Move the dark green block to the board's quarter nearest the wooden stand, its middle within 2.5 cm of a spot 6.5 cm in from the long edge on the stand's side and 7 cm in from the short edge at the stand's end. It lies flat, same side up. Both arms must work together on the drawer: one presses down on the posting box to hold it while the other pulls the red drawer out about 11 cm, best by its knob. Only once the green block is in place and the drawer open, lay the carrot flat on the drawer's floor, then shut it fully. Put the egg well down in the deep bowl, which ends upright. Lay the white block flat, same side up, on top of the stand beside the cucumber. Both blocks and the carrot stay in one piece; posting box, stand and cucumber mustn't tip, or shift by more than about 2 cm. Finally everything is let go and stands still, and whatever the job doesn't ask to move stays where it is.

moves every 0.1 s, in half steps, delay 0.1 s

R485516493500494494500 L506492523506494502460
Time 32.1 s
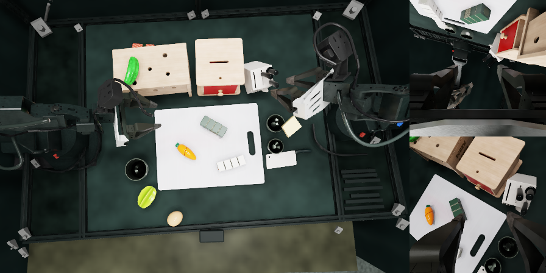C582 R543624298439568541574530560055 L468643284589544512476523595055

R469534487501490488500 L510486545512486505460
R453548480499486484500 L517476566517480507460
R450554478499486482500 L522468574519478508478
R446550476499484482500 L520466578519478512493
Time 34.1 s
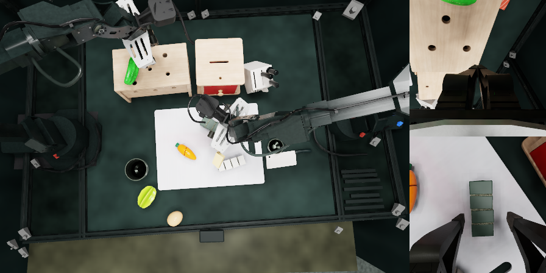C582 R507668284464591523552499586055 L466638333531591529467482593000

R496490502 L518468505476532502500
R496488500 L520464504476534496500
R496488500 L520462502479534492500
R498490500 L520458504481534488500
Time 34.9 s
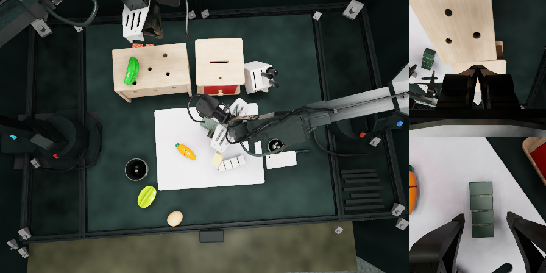C582 R507668284464590522552500585055 L471632334535593489510508599000

R496494498 L510466501497514488500
R498494498 L510468501497514488500
L508466501497518486500
L508462503497520484500
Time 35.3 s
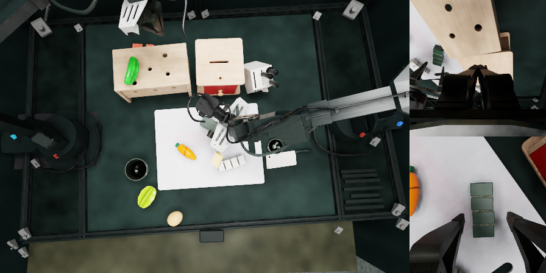C582 R507667284463590522552500585055 L472629334538591480522512597000

L508466505499514486500
L506472502501508490500
L506476498501504492500
L506476498502502494500
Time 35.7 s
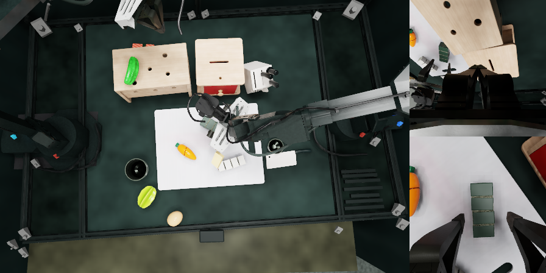C582 R506667284463590522552500585055 L473628334540588475529513595000

L504478500502500494500
L502478500504500494500
L502482500502500494500
L502484500
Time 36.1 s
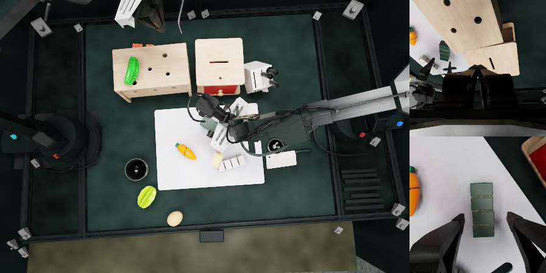C582 R507667284463590522552500585055 L473627334541588475530513595000

L500488502
L498492500
L498496500
L500498498
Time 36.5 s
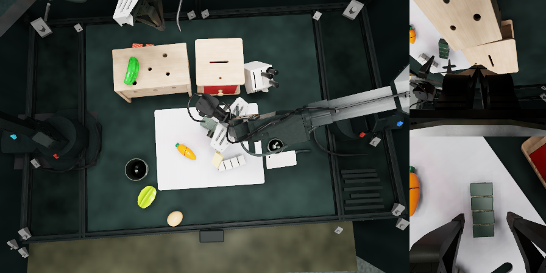C582 R507667284463590522552500585055 L473625335542587476530512595000

hold
hold
R496518502498498498500
R492532501
R492542503
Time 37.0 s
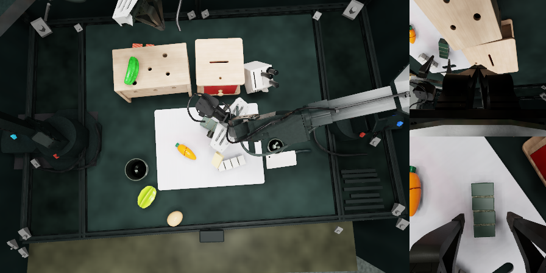C582 R506667283462590522552501585055 L473625335542587476530512595000

R493544507
R499534508
R503536510
R505538512
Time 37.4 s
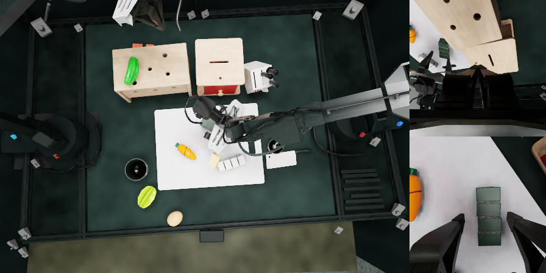C582 R504671283461590521551502586055 L473625335542587476530512595000

R503536512
R505536510
R505536510
R505538510
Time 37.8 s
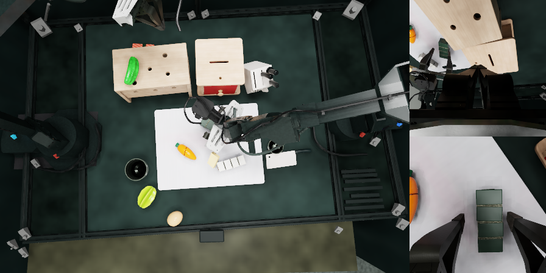C582 R503674283461590521551502586055 L473625335542587476530512595000

R505534510
R507528509
R509524507
R509520509
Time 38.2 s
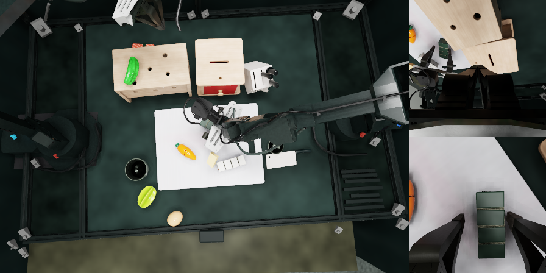C582 R503676284461590521551502586055 L473625335542587476530512595000

R509518507
R509518507
R509520507
R505514506
R504508504
